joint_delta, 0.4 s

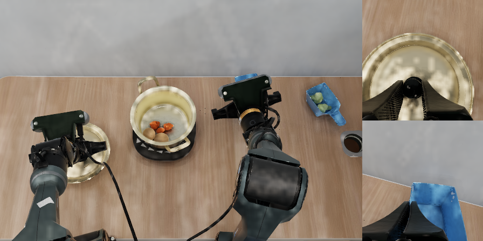R joints -15 95 -34 -41 -28 16, 398 -183 84, 84 13 -53, 24 -96 15, 1. L joints 13 70 -29 1 29 4, 239 220 78, 46 9 -88, 20 -98 0, 22. Camera -120 -42 976, 44 1 -90, 1 -100 0

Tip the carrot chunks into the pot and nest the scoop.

R504546501545474442499 L500500500500500500478
